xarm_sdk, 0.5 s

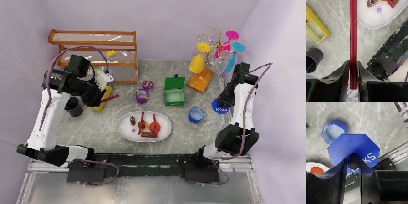R 258 -394 220, 20 -18 -96, -66 -75 0, 18. L 207 218 305, 26 -40 -88, -81 -59 3, 11. Camera -156 5 976, 48 -4 -87, 0 -100 5
right.set_servo_cartesian([257.6, -394.2, 219.7, -180.0, -15.5, -41.1])
right.set_gripper_position(169)
left.set_servo_cartesian([206.8, 217.5, 305.2, 178.0, -28.2, -53.1])
left.set_gripper_position(105)

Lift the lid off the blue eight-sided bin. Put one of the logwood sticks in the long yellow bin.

right.set_servo_cartesian([309.3, -435.7, 70.0, -178.0, -18.2, -47.1])
right.set_gripper_position(0)
left.set_servo_cartesian([277.5, 324.1, 193.7, 182.9, -16.1, -27.6])
left.set_gripper_position(0)
